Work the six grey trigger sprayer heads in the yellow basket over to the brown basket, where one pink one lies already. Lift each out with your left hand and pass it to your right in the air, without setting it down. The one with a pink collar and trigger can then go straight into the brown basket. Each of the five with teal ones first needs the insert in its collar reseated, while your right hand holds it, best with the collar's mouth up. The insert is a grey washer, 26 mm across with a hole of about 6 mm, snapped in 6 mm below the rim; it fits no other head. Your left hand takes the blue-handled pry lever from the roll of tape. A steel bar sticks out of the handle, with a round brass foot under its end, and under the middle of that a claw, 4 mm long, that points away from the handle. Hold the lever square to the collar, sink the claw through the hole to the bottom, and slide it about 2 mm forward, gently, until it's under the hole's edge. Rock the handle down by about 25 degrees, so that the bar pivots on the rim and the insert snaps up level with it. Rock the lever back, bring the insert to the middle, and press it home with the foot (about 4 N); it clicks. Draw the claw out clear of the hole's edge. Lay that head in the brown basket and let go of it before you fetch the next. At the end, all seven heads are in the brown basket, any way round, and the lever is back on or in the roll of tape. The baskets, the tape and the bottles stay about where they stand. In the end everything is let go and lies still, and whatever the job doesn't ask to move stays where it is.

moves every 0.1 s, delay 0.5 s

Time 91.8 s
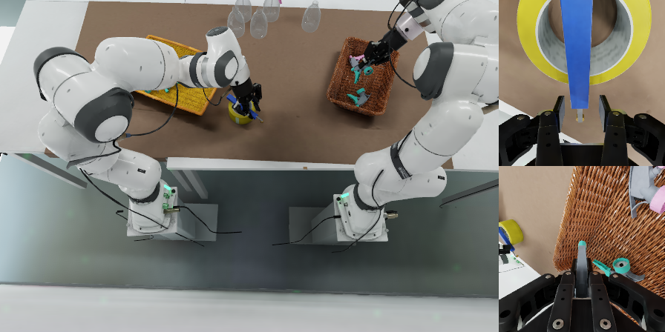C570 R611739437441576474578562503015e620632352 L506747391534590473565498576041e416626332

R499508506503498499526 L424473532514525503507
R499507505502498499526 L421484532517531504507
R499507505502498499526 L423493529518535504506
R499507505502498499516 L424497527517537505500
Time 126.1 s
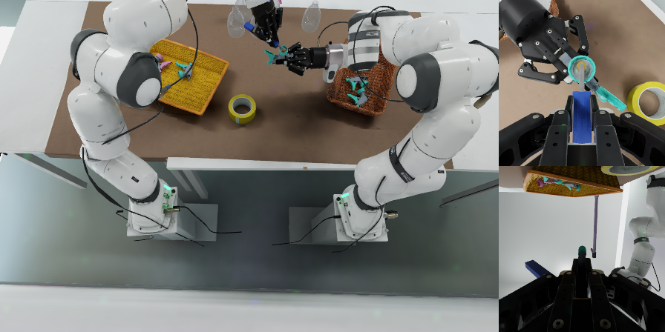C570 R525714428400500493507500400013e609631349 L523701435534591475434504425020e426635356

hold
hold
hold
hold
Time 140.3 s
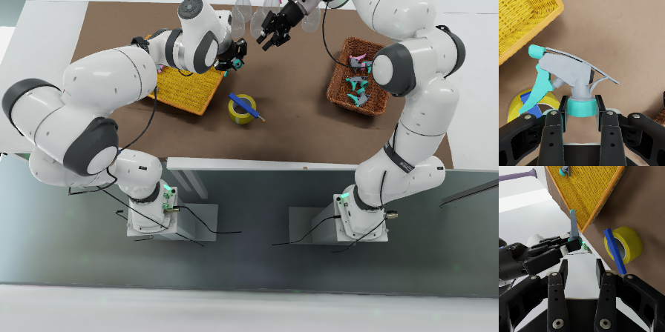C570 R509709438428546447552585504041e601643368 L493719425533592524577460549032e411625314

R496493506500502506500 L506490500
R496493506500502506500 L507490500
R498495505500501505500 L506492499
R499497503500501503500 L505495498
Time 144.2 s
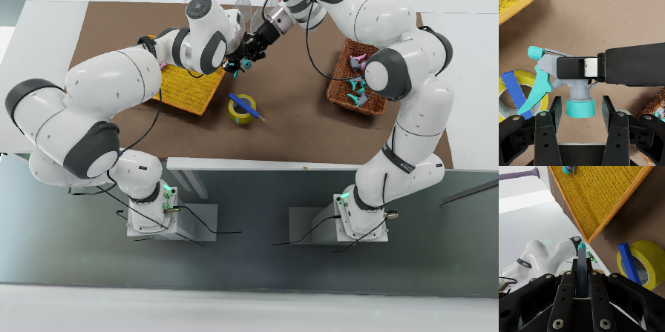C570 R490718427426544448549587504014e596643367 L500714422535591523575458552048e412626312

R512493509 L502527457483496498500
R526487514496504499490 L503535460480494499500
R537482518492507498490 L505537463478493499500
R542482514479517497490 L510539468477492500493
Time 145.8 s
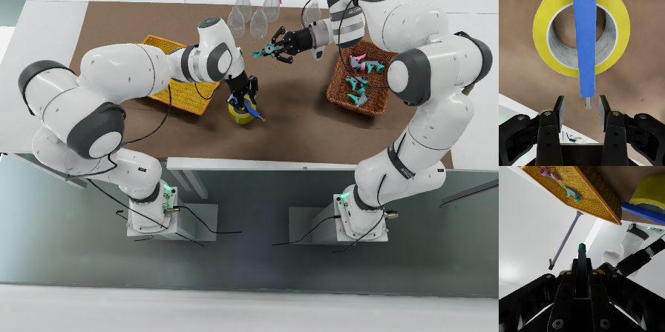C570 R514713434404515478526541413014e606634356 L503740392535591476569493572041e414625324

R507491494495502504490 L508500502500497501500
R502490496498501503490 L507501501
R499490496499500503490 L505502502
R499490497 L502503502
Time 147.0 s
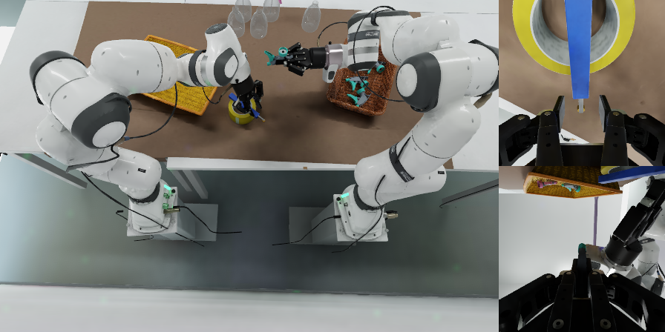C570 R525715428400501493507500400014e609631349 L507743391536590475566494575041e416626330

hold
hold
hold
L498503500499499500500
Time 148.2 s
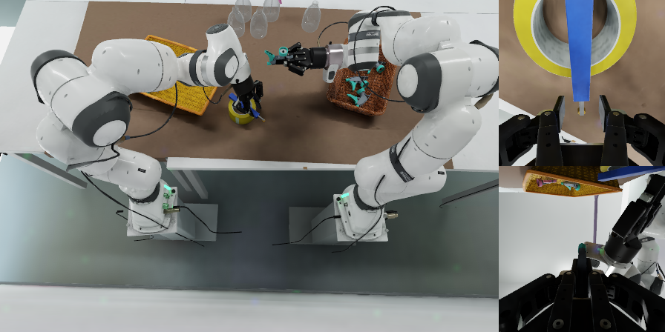C570 R525714428400500493507500400014e609631349 L507745391535590475566496575041e416626331

L502501503
L502501502
L502501502
L502501502
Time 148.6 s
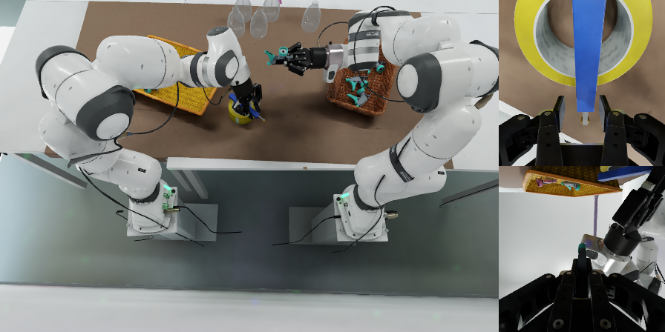C570 R525714428400500493507500400014e609631349 L506748391534589471565499576041e417626334

L502501501
L502500500499500499460
L501500500500500499460
L501499499500500499461
L501499499500500499478
L500499499500500499481
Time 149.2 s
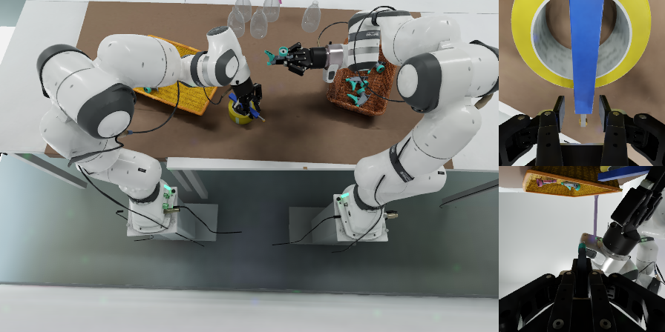C570 R525714428400500493507500400014e609631349 L507749391535589471565500576041e417627335

L500499499500500499481
L500491499500501499481
L500483500
L501462504
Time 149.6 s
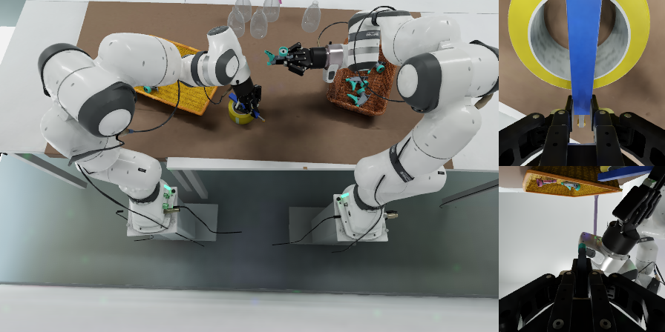C570 R525714428400500493507500400014e609631349 L507749392535589470565500576020e417627336

L501444508
L501425515
L501415520
L500413524501499503490
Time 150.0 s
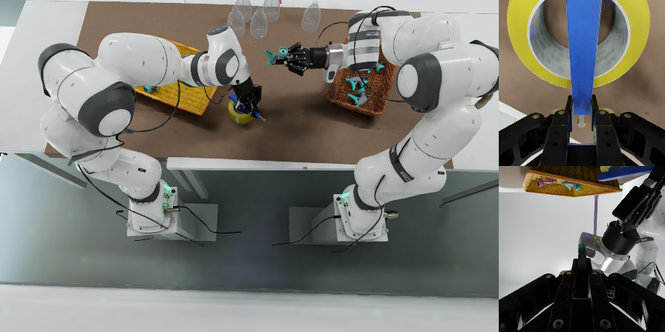C570 R525714428400500493507500400014e609631349 L507748392535589470564500577020e417627336

L500415527501498504490
L502420533500498504490
L504425539500499504490
L509441553499499504490
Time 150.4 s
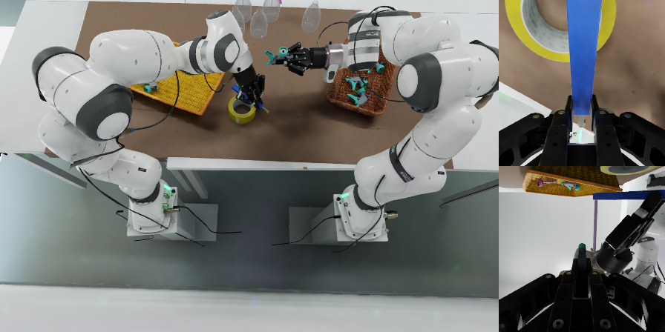C570 R525714428400500493507500400014e609631349 L510734395538587469566498575020e416626333

L515456565498499504490
L520480571497499504490
L522497573496499504490
L520511561496499504490
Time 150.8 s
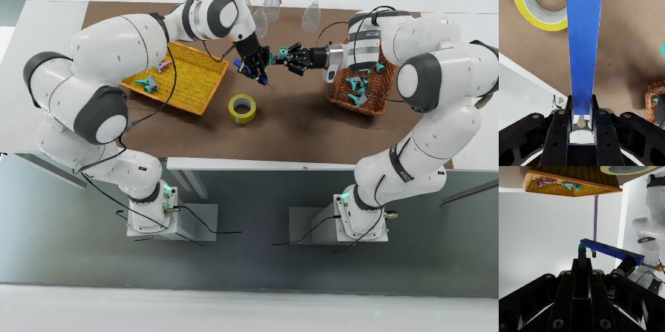C570 R525714428400500493507500400014e609631349 L513707403540587470565496576020e415626332

L518517548497499504490
L513517528499499504490
L507513513500499504490
L501506504501499505490
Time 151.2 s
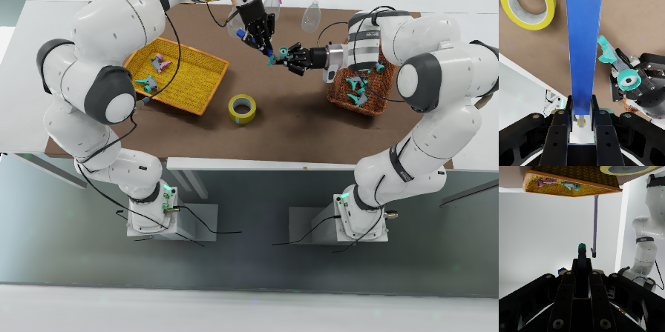C570 R525714428400500493507499400014e609631349 L517692420540587471565495576020e417629344

L498500501502499505490
L497498501502499505490
L497498501502498505490
L496499501502498505490
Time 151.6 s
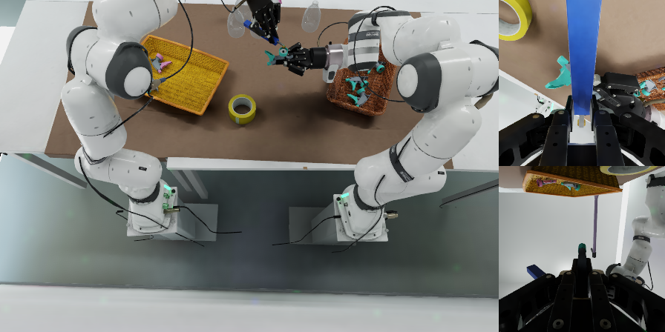C570 R525714428400500493507499400014e609631349 L522697434541585468565498576020e421636361

L496500500502498505490
L497499499501499505490
L498499499501499503490
L498499499
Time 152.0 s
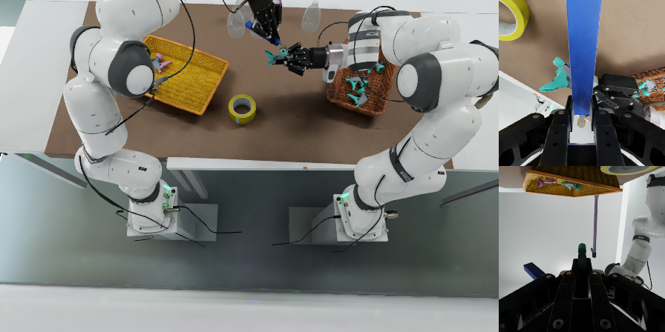C570 R525714428400500493507500400014e609631349 L523698435541585467565498576020e421638363

hold
L498500500
L498500500
hold
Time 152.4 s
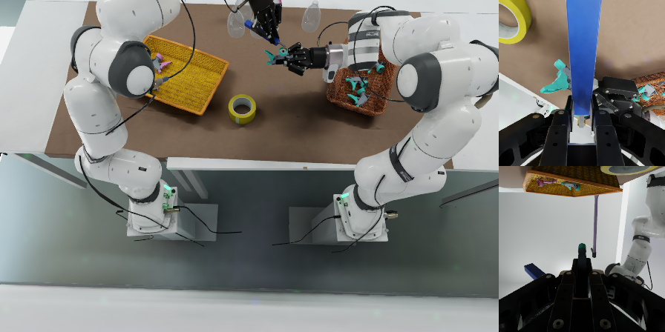C570 R525714428400500493507500400014e609631349 L523698435538587469565499576020e422638363

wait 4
L499502499
L499504500499499501490
L498507500
L498509500
L500510500
L501511500
L501509500
L502507501
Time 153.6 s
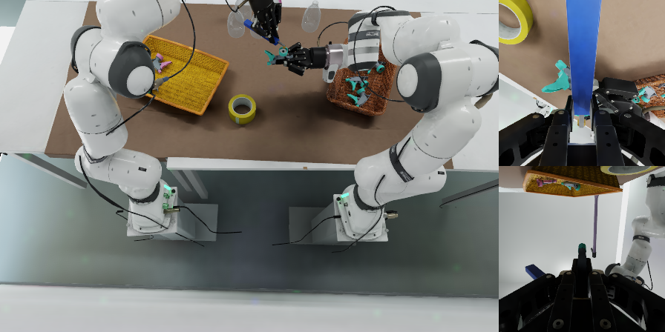C570 R525714428400500493507500400014e609631349 L522698435537588469564500577020e422637363

L502506502
L503505502
L503505502
L503505502
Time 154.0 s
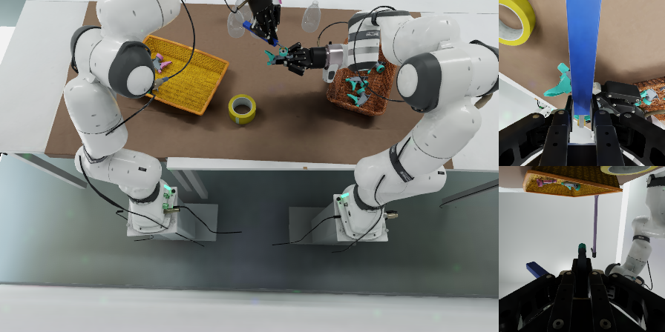C570 R525714428400500493507500400014e609631349 L521699435537588469564501577020e422637363

L503505502
L503504502
L502502502
L502501501
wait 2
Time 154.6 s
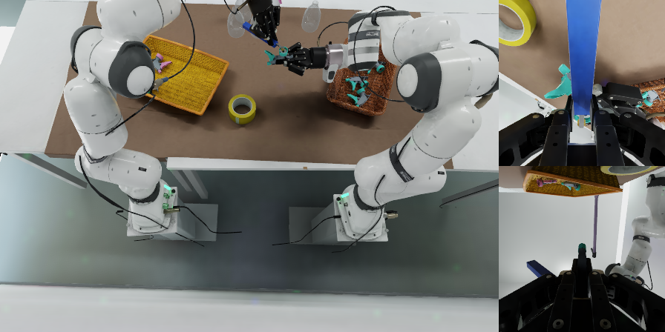C570 R525714428400500493507500400014e609631349 L521700434536588468564501577020e422637363

hold
hold
hold
L501500501
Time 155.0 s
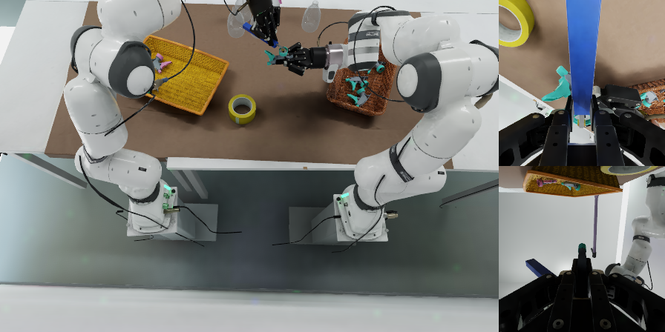C570 R525714428400500493507500400014e609631349 L522701435537588469563501577020e422638363

L502501501
L502501501
L502500501
hold
L500499501
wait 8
L499503500
L499506499
L499505499
L499504499
L499502499
hold
hold
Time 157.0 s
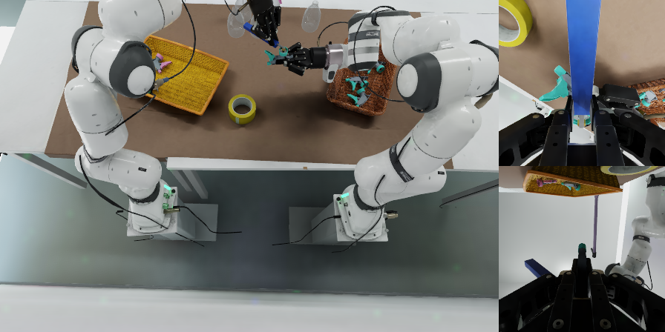C570 R525714428400500493507500400014e609631349 L522701435537588469563500577020e422638363

hold
hold
L499501499
L499501498
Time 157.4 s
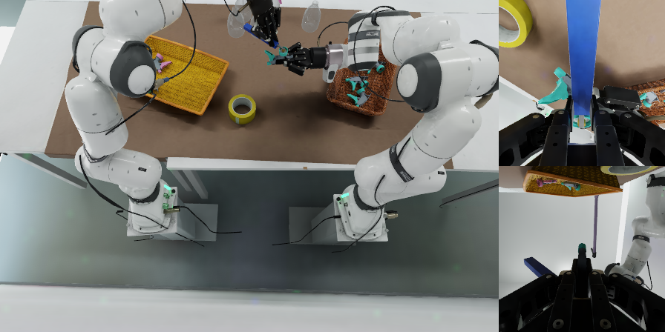C570 R525714428400500493507500400014e609631349 L522702435537587469564501577020e422638364

L499501498
L499501498
L499500499
L498499499
L498499499
L498499499
L500499498
L502500497501500501490
L502499498
L502499499
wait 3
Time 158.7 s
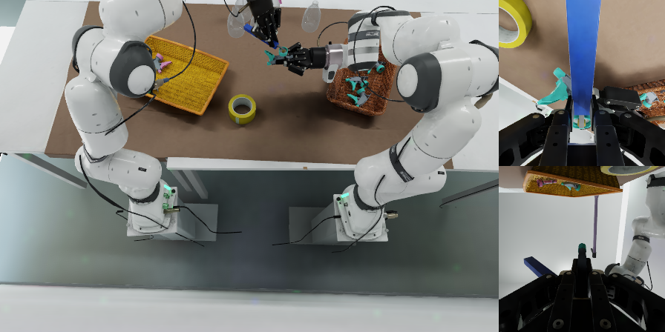C570 R525714428400500493507500400014e609631349 L522703435537588469564500577020e422638363

hold
hold
hold
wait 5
L501500499499499499490
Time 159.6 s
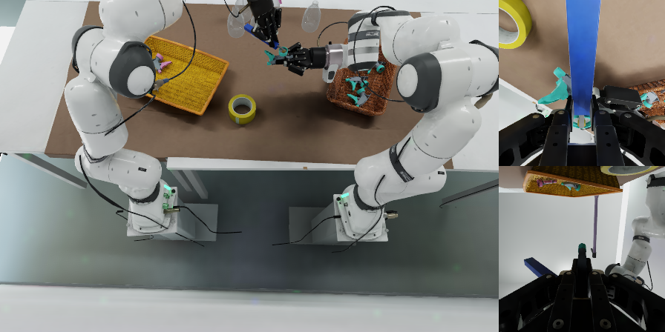C570 R525714428400500493507500400014e609631349 L522703435536588470564500577020e422638363

L501501498
L501502498497499496490
L501503498495499494490
L501504498493499492490
L501505498492500489490
L501505499491501488490
L501505499491502487490
L502504499491502486490
L502504500491502486490
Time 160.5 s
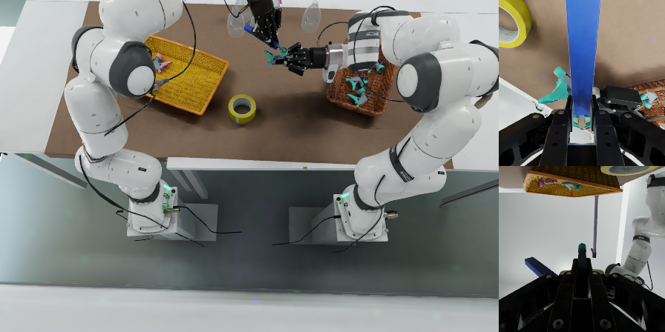C570 R525714428400500493507500400014e609631349 L522703435537587469563501577020e422638363

L502504500491502486490
L501504500491502486490
L501504500490503486490
L500504500490503486490
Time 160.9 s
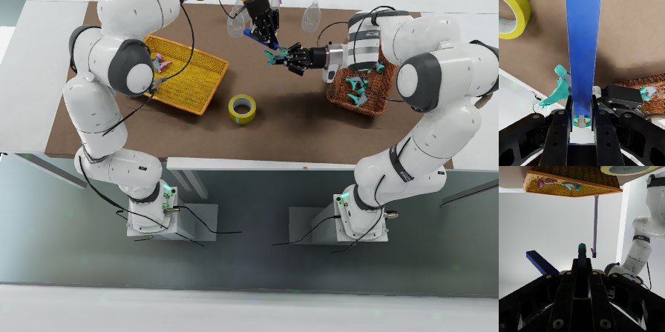C570 R525714428400500493507500400014e609631349 L522704434544582464562502579020e421638364

L500504500491503486490
L500503501492503487490
L499503501493503489490
L499502500494502490490
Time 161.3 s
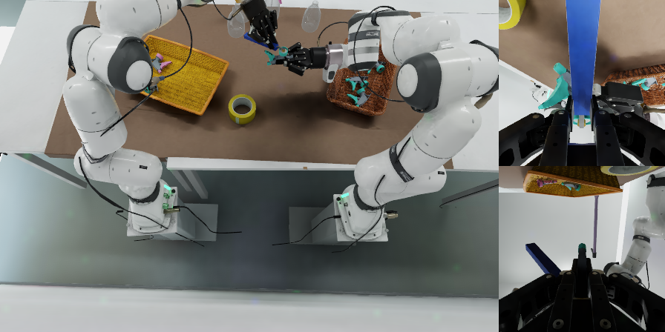C570 R525714428400500493507500400014e609631349 L522705434552575459561501579020e419638366

L500501500496502492490
L500501500497503493490
L500500499498503493490
L500500499498503494490
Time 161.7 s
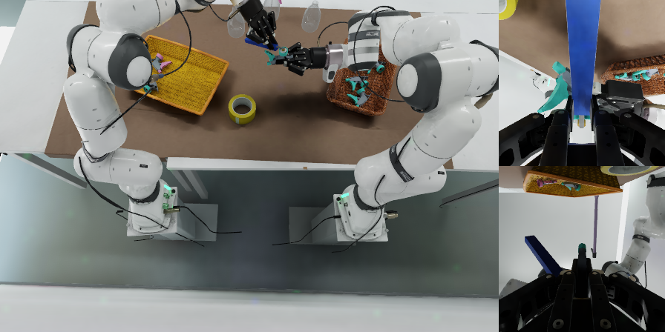C570 R525714428400500493507500400014e609631349 L522705435557567453562502579020e418640368

L500500500497502495490
L500500500498501496490
hold
hold
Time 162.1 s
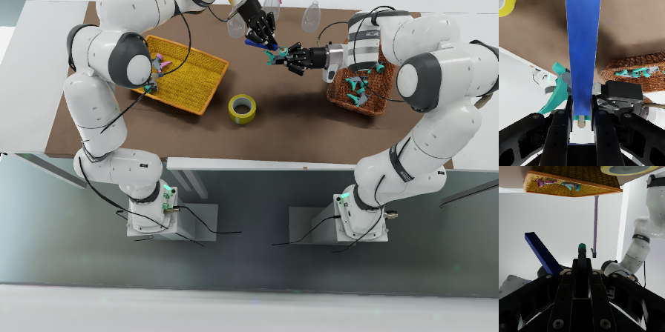C570 R525714428400500493507500400014e609631349 L522706435559565452562502579020e417641369

hold
hold
hold
L501499501
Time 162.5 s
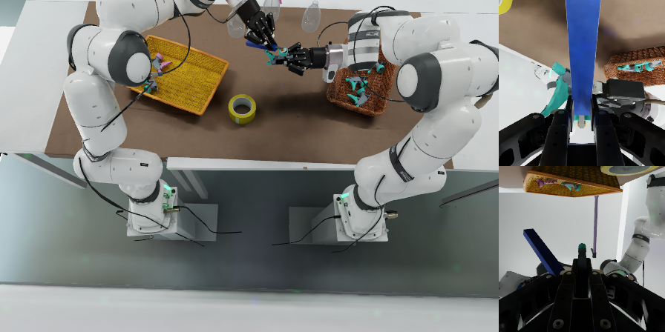C570 R525714428400500493507500400014e609631349 L522706435561561449563501577020e417641371

L500499502
L500498502502501503490
L499498503505501506490
L499496503508501510490
L497496503511500514490
L497495503512499517490
L496495503513498519490
L496495504514497519490
L495496504514497519490
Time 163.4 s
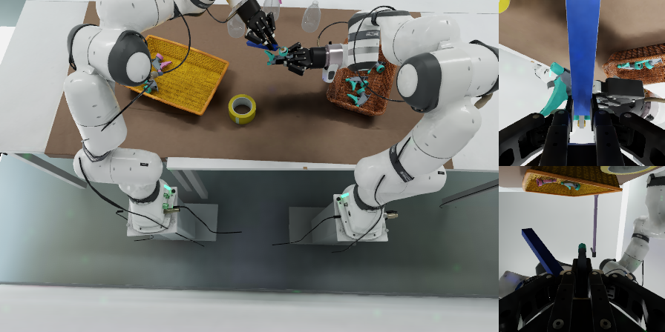C570 R525714428400500493507500400014e609631349 L522706435561561449564500577020e417641371

L495497504514497518490
L495498503513497517490
L496500503511497515490
L496501502510498513490
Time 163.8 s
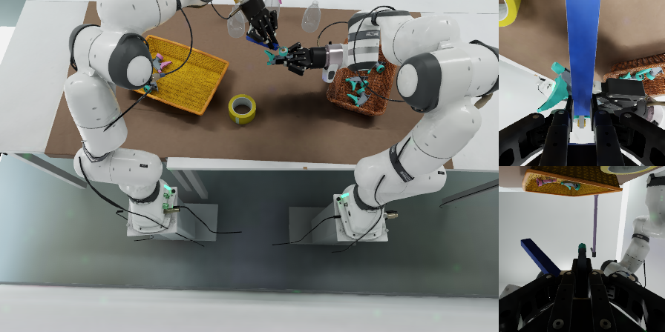C570 R524714428400500493507500400014e609631349 L523704434552572455566500575020e419640368

L496503503508498511490
L497505503506497509490
L497505503504497507490
L497506502503497506490
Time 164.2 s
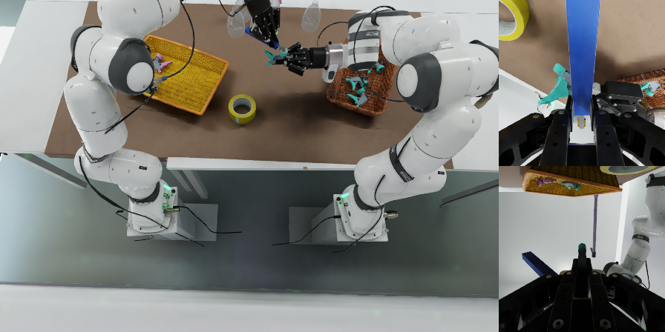C570 R524714428400500493507500400014e609631349 L522702434542584464566500575020e421638365

L497504502503497505490
L497504502503497505490
L498502503503497504490
L498501503502497504490
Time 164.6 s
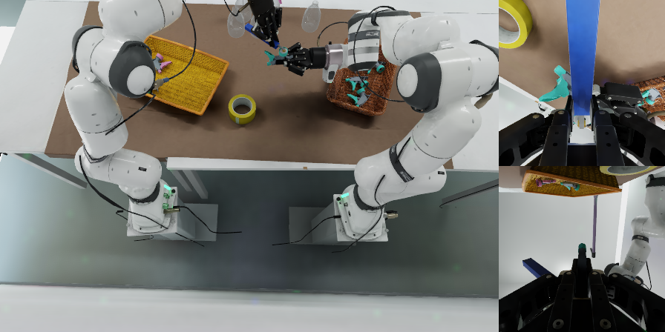C570 R525714428400500493507500400014e609631349 L522702434536588469566500575020e422638363

L499500503502498503490
L499500503502498503490
L499499503502498503490
L499499503502498503490
L499499503502498503490
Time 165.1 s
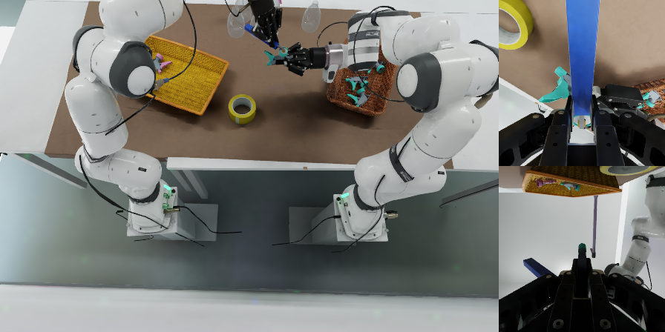C570 R525714428400500493507500400014e609631349 L522702434535588469566500576020e422638363

L498500503502499502490
L498500502
L498500502
L498500502
L498500502
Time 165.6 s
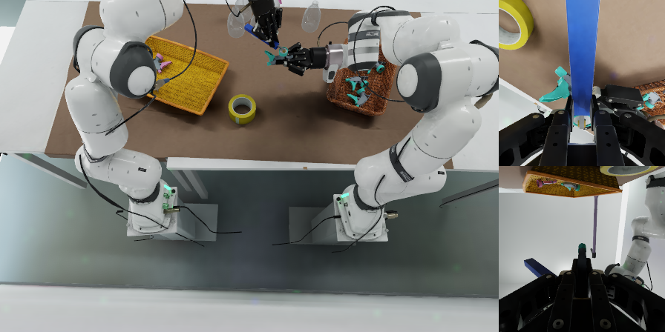C570 R525714428400500493507500400014e609631349 L522702434535589470565501576020e423638363

L498500502
L498500501
hold
hold
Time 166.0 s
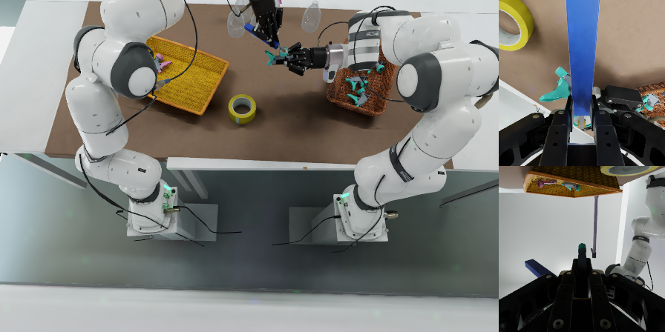C570 R525714428400500493507500400014e609631349 L522702435533590471564501576020e423638363

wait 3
L499501499
L499502499
L499502500
L499503500500500499490
L499503500
L499503500
L499503500
L499502500
hold
L499500500
L500499500
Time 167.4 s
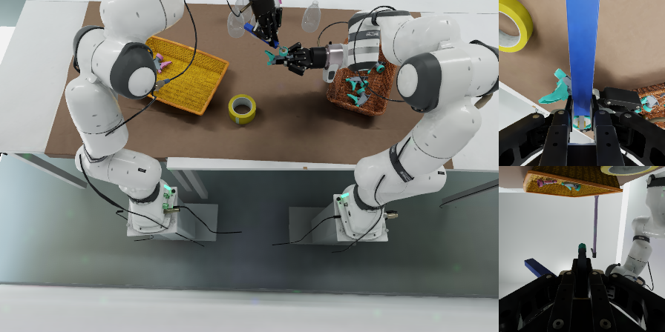C570 R525714428400500493507500400014e609631349 L522702435534590472564500577020e423638362

hold
hold
hold
hold
hold
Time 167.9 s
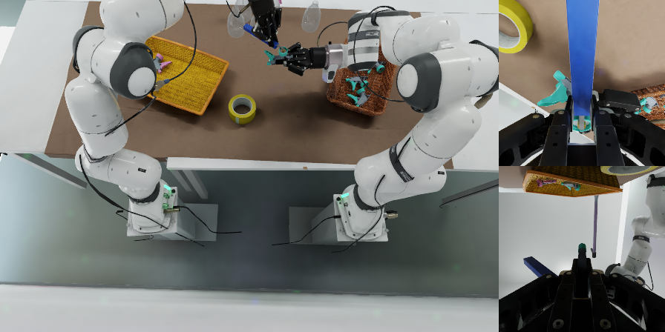C570 R524714428400500493507500400014e609631349 L522703435534590472564500577020e423638362

hold
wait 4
L501499499
L501499499
hold
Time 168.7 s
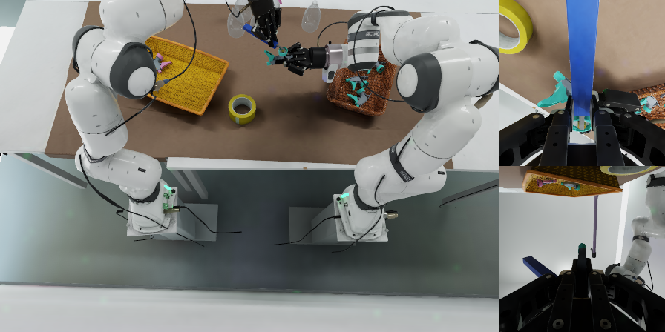C570 R524714428400500493507500400014e609631349 L522703436534590472564500577020e423638362

L500495499500500501490
L500492498501500503490
L500492498
L499493498
L499495499
L499496500
L499497500
L499497500
L499498500
